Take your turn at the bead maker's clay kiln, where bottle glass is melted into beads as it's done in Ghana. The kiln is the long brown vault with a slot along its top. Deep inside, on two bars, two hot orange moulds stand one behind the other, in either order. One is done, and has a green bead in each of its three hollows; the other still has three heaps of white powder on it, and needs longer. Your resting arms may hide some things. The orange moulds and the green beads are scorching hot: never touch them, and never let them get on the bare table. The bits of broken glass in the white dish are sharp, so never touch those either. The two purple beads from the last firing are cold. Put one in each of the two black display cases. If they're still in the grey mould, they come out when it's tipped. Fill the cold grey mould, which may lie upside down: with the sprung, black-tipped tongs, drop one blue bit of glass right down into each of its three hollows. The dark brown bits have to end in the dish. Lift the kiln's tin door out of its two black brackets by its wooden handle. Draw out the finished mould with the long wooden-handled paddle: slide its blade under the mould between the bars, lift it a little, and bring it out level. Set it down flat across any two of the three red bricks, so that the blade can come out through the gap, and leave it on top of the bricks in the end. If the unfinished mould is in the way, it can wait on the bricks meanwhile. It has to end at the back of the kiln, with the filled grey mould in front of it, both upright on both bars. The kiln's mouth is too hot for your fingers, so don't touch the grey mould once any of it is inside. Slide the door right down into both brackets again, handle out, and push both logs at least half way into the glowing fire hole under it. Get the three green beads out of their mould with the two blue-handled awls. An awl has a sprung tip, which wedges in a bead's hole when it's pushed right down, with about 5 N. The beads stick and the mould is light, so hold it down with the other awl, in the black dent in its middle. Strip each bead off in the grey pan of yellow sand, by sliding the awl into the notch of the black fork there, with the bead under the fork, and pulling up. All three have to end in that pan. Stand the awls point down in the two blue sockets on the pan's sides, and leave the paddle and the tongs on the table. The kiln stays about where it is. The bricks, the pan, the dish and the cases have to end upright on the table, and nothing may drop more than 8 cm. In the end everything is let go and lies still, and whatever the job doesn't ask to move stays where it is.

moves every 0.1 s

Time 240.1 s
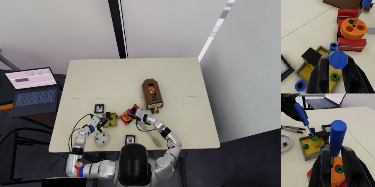C565 R473736325406518529529495596015e545728275 L439740318563548562571498429015e408714244

R501491500 L509498492489502510490
R502492499502500503490 L507500493490502510490
R503490497507500507490 L505502493490501510490
R503490496510500508490 L501506493489501510490
R504490496511500507490 L499506495489501511490
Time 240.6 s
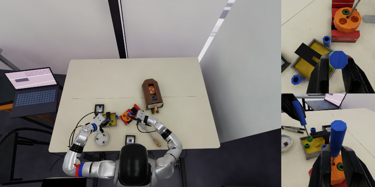C565 R474737323406514530530493595015e546730273 L442739316556565552568500427015e407706249

R504490496510500507490 L495508497489501511490
R504490496510500507490 L494510497489500510490
R504492496509500507490 L491512498489500509490
R504494496508500507490 L488513499490499510490
R503494498506500505490 L487512502491499510490
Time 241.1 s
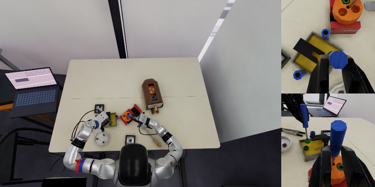C565 R475737321405504532531486594015e547733269 L442741316548577542565500424015e408703255

R501493499504500503490 L489512503491499510490
R500493500503500502490 L490509502493499507490
R500493500 L491508499496498505490
R500493500 L492505499498498503490
R500493500 L495501502
